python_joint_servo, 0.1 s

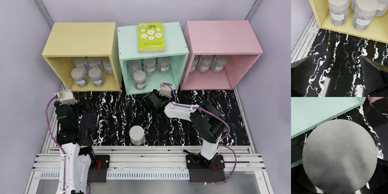R joints 47 105 58 -11 52 49, 353 -99 58, 80 -29 -53, -34 -94 1, 81. L joints 13 33 25 -8 -2 0, 266 375 193, 93 24 -27, 25 -97 -1, 86. Camera -144 4 974, 49 1 -87, 0 -100 -1
right.servo_j([0.814, 1.838, 1.021, -0.192, 0.900, 0.859])
right.gripper.move(0.081)
left.servo_j([0.225, 0.574, 0.441, -0.147, -0.027, 0.003])
left.gripper.move(0.086)

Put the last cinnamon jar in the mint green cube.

right.servo_j([0.816, 1.794, 1.063, -0.297, 0.899, 0.844])
right.gripper.move(0.049)
left.gripper.move(0.087)
